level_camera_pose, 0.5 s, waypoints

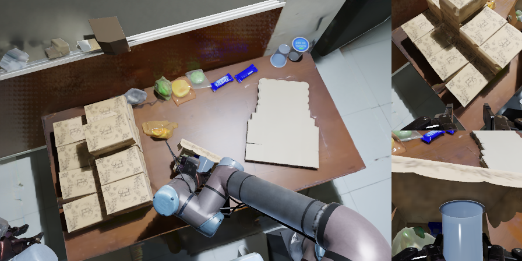R 25 1065 181, 35 83 43, 89 -15 -42, 54. L -453 842 -36, 13 96 27, 91 0 -42, 45. Camera 1146, 0 95 30, 100 0 0
R506766295535583543589485458054 L387710241513596527591500458045

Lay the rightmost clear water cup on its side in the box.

R506768295535583543589485458031 L387710241513596526590500457045
